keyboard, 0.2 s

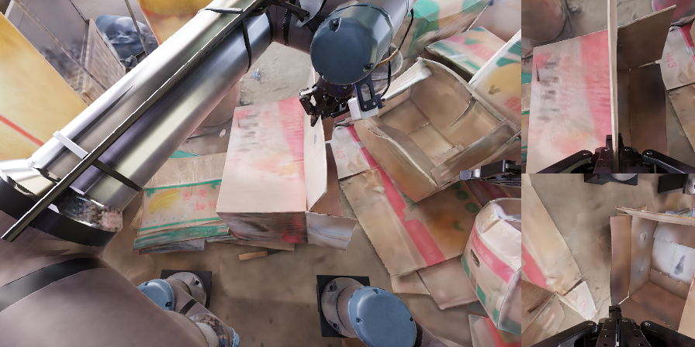R 489 471 211, -51 79 34, -83 -56 5, 0. L 132 426 343, -13 99 2, 99 13 -7, 5. Camera 945, -1 91 42, 100 1 0

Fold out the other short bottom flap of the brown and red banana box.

R> x1 L> d8 f4 s1 j1 x5
